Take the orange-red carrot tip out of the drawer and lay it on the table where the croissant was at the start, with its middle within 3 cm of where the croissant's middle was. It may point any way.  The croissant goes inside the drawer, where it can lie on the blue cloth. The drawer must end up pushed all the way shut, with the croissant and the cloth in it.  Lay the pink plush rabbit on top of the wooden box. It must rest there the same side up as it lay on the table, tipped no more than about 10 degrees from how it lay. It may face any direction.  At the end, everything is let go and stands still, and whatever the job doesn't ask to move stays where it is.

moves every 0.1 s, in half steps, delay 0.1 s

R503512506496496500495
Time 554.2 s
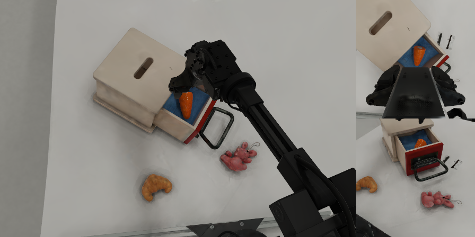C565 R533651329503597523405510471056

R503530514492488501495
R508548517486482501500
R510556519482480502500
R505544514486486501500
R505538512490490499500
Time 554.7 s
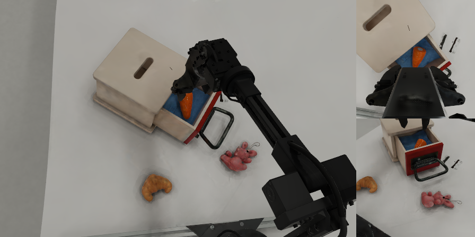C565 R535657331500599516408506461052

R503534510490486499500
R503536508490488499500
R503530506492492501500
R500524502494494501500
R498522500
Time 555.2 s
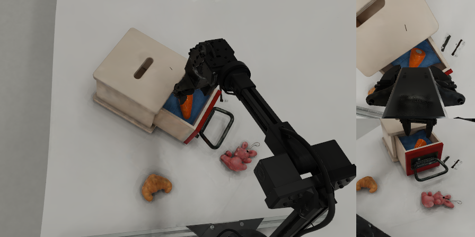C565 R537663333500600509411504454052

R498524500
R498526498
R498526496496496500500
R498524496494496501500
R498518498
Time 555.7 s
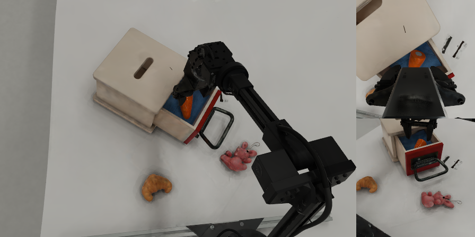C565 R536666333499600509411503454052

R498514498
R498510500
R498510500
R498510500
R496510498
R498506498
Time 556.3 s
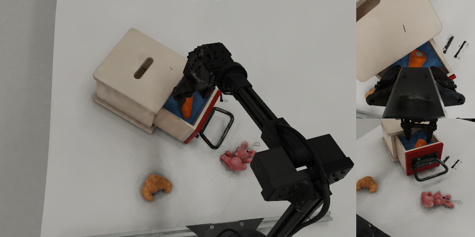C565 R536667333499600508412503453052

R498504498
R498504498
hold
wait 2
R496518498500496498500
R493534495502494498500
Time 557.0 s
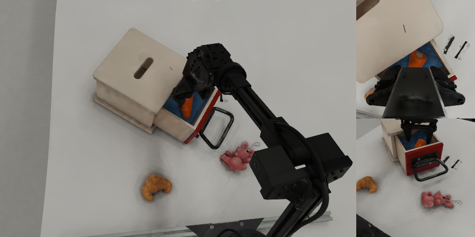C565 R536668333499600508412503453052

R497542492498494498500
R499538494
R500530498
R500522498
R500512498500500498460
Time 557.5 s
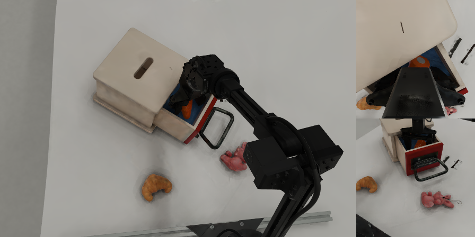C565 R536676333499600508413503451052

R500504498500500498460
R500502498500500498462
R498502498500498498472
R498500498500498498472
R498500500500500500473
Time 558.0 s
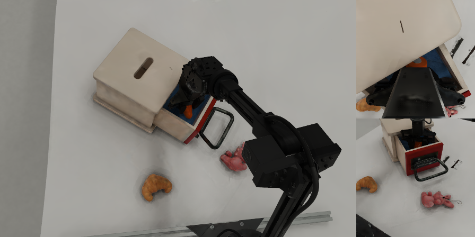C565 R536677333499600508413503451028

hold
R500476504502500500490
R499452508504500500490
R499440506
R499432508
R501438506
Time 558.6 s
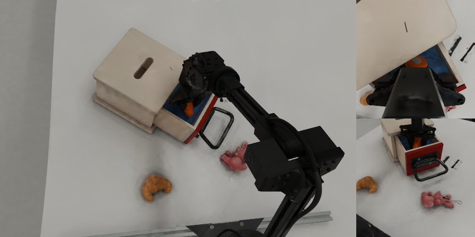C565 R536672332499600506413502451027

R500444504
R502464504
R502482504
R504492502
R502492502
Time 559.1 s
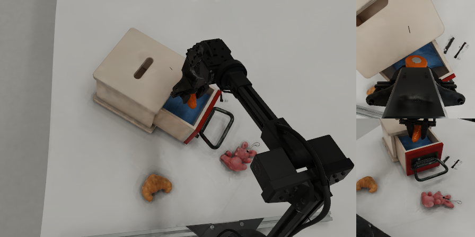C565 R536665333499600507413502450027

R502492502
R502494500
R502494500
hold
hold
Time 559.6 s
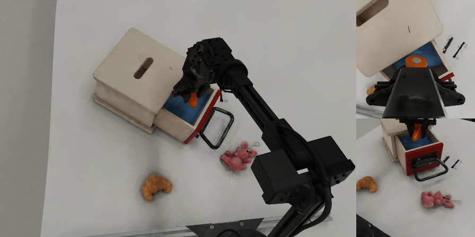C565 R536664333499600507413503450027

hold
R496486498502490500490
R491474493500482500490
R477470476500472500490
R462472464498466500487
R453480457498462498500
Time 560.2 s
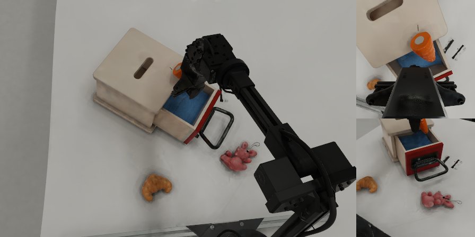C565 R534658331498600508420503440000

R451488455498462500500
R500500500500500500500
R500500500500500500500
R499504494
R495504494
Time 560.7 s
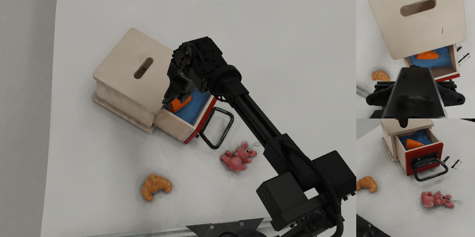C565 R529655326497600508430504428000

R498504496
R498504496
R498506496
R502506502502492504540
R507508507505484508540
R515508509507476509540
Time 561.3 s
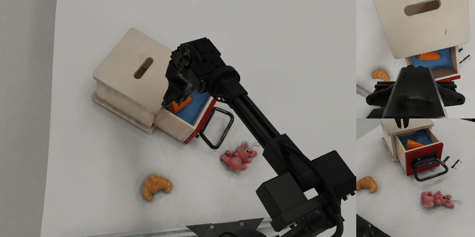C565 R529656325497600508435504424019

R517506512509470513523
R522508514509470513509
R522508514509472513500
R519516512505472514500
R519522512503472514500
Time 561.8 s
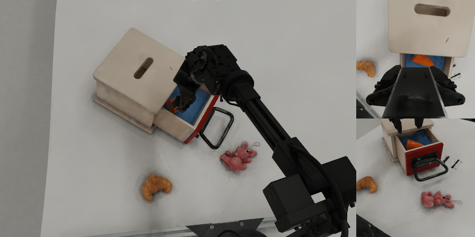C565 R534658328485598512462505408051

R521524512504472516500
R519520512504472516500
R517520510504472516500
R515524513504474516500
R511526511502474516500
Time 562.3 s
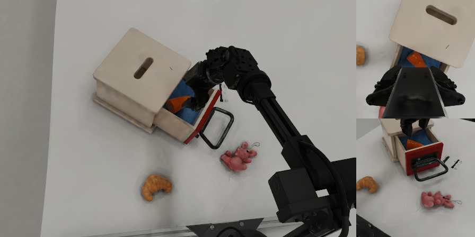C565 R538661331468594511492508401051

R507526509500472516500
R503522506499484510500
R500522502
R496518502498500502500
R496518500
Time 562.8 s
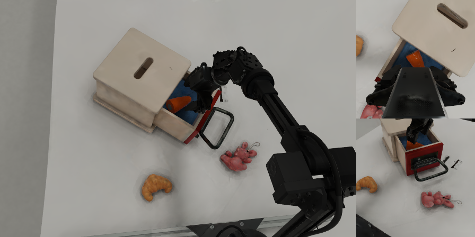C565 R539666332460592505508509401051

R494518503500498504500
R494514503
R498510502
R500506502
R498506500
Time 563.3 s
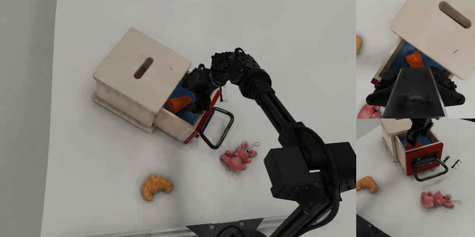C565 R539668332459591504510509401051

R498506500
R500506502
R500504500
hold
hold
hold
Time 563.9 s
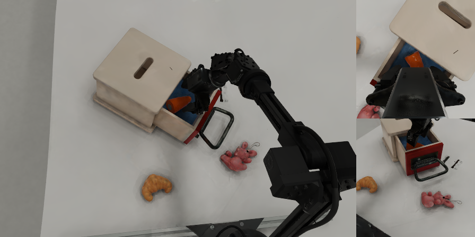C565 R538668332459591504509509401051

R498514502
R492530503498502502500
R490534501
R492532501
R492524501
R490520499
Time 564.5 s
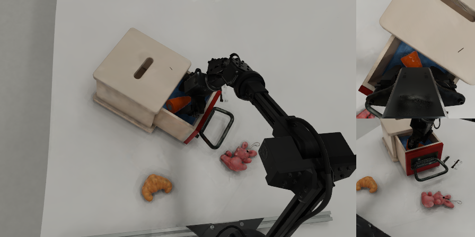C565 R538675334458591505507509401051

R490514499
R490518497
R493516495496500498460
R493514493496500498460
R493514493496498498462
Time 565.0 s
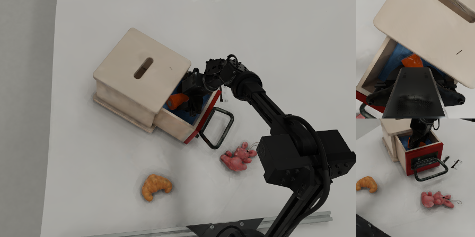C565 R537675335457590508506512401032

R495512492494498499475
R495514490494498499476
R495514490496498498477
R495512492496498498477
R503492492
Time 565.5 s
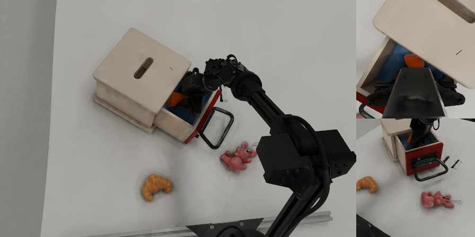C565 R537676335458590508506512401024

R511476489
R515466486
R519454490
R520446500506502499490
R519438504508504499490
R517440506508504499490
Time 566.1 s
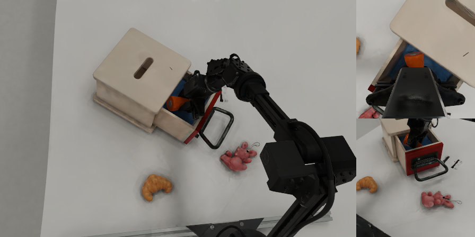C565 R537671331458591502509507401024

R515444505506502499490
R513458507506502499490
R509472507506502499490
R509482507
R511482505
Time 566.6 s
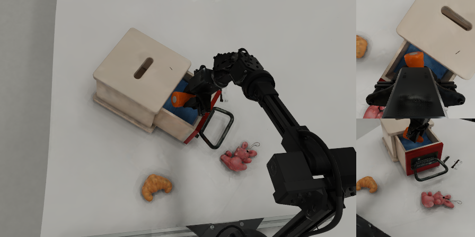C565 R539666330457590502509507401024

R509482505
R509484505
R507488505
R504492502
R502496502
hold
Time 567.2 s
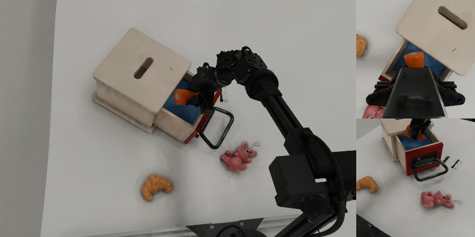C565 R540664331458591504508508401024

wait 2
R486486485500496500490
R473472473498492500490
R456472458498490500490
R441476452500488500490
R445484451498486500490
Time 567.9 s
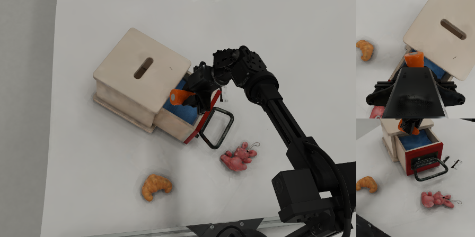C565 R535658327458590504510508401024

R445492449498486500490
R442500448500488500490
R445504451502488500490
R449518457500488500490
R449532455496490498490
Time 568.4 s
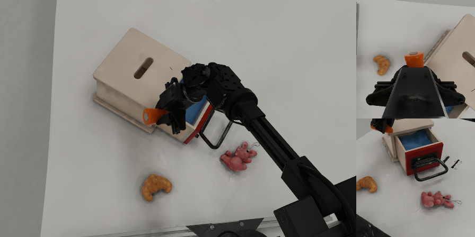C565 R523657315458591498518507402024

R449540453494490499490
R453552457496488500490
R462562460498488500490
R468562463496488498490
R477566470494490499490
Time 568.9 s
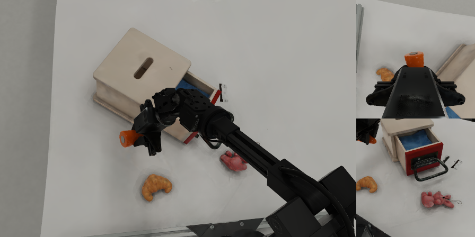C565 R513666307458591496525507403024

R482568478496490500490
R490556483496492498490
R495546486496494498490
R495542490
R495540488496496500490
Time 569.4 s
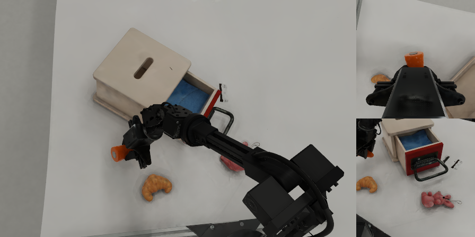C565 R510678305459591492531506405024

R497534490
R497530492
R497526492
R499524492
R499522494
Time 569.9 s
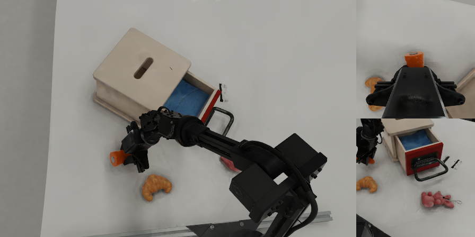C565 R510684304459591490532504405024

R499522494
R499520492
R499516494500498498533
R499510494500498498533
R499508494500498500526
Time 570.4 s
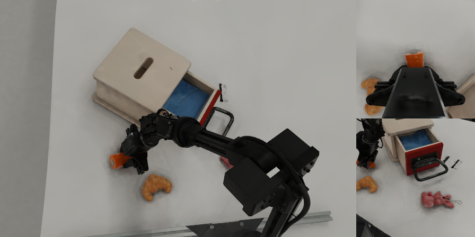C565 R510687304459591490532504405039

R497506494500500500508
R497506494
R497506494
R499506494
R500504498
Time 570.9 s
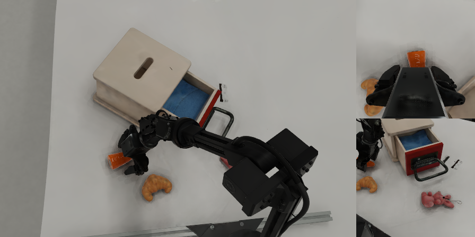C565 R510688304459591490533505406055

hold
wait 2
R502476500503496494500
R506452499507492487500
R524450483512486481500
R537456472512484479500
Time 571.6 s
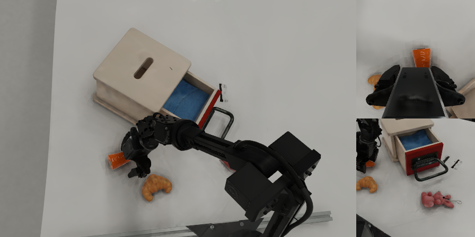C565 R512685302467594490536503407055

R531470473506488483500
R530484475507490485500
R534492474509490485500
R532496475507492485500
R524494481505492487500
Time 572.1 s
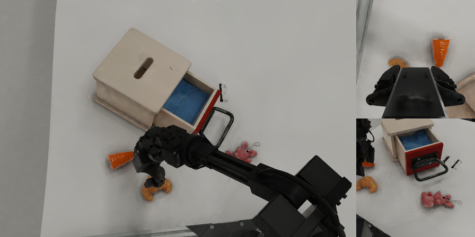C565 R520680296482598495545503411055

R513494491503494494500
R511502493503496494500
R511506493503498494500
R511506493503496494500
R512508495503496492500
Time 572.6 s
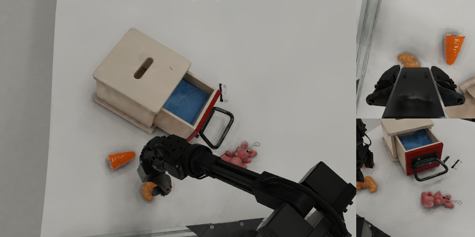C565 R523681293489599495548501412055

R512508497505496493500
R512508497505496493500
R508504497504498496500
hold
hold
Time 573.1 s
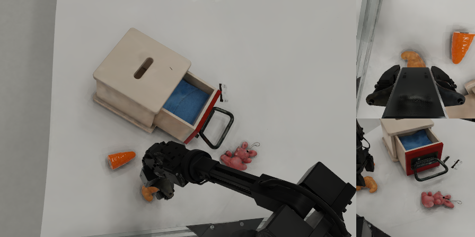C565 R525682292493600498550502413055

hold
hold
hold
hold
hold
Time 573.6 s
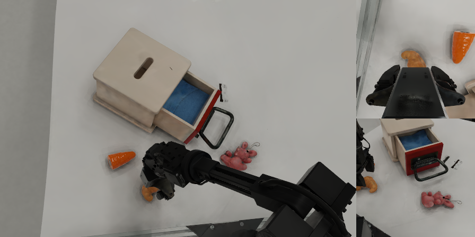C565 R526683292493600498550502413055

R500514502
R500530502502498500500
R504532500
R506530495
R504524498
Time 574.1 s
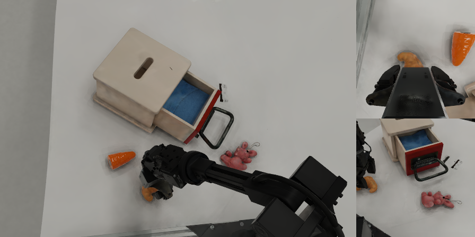C565 R525686293491600501551505414055

R504520498
R504512498498500496460
R504506498498500496460
R502502498498500498460
R502502498498500500466
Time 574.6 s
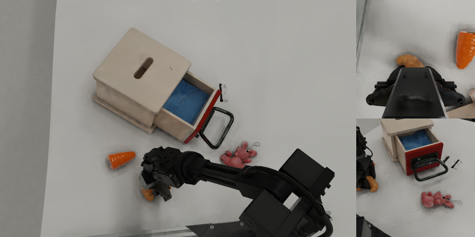C565 R525689293492600501551504414035

R502502498498500498466
R500502500498500498467
R498484502500500500490
R496466504502500502490
R494456505
R493454507
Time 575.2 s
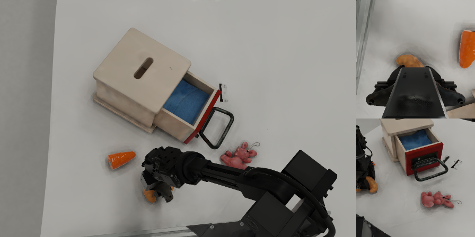C565 R526687292494600498551502414034

R494470505
R496486502
R498494502
R498494502
R498494502
R498494502
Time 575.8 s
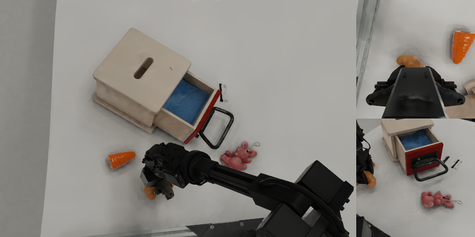C565 R526683292493600499551503414034

R498496502
hold
hold
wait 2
R503476506500510502490
R503452512498520502490
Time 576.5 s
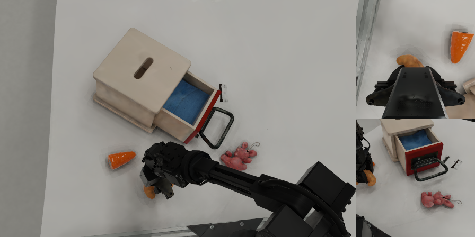C565 R526682292493600499550503414034

R510432537500530504490
R518426556502536504490
R523442570500538502490
R523460568498532502490
R522476556496528500490
